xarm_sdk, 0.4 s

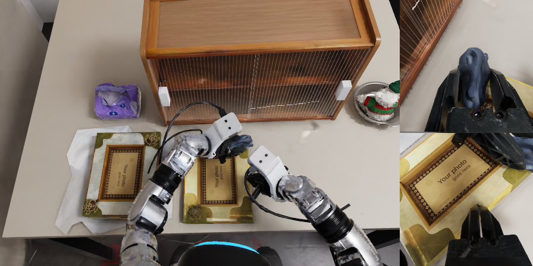R 291 -37 39, 37 61 -71, 86 -52 0, 0. L 382 -10 45, 38 -71 -60, -88 -47 0, 35. Camera 2 5 860, 44 10 -89, 11 -99 -6
right.set_servo_cartesian([290.8, -36.9, 38.9, -180.0, -45.1, 58.8])
right.set_gripper_position(0)
left.set_servo_cartesian([382.1, -9.8, 44.6, 179.8, -53.4, -61.9])
left.set_gripper_position(365)

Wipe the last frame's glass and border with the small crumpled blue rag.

right.set_servo_cartesian([287.2, -36.6, 52.9, -179.0, -44.3, 58.0])
left.set_servo_cartesian([380.2, -12.6, 62.2, 179.7, -53.0, -61.5])
left.set_gripper_position(0)
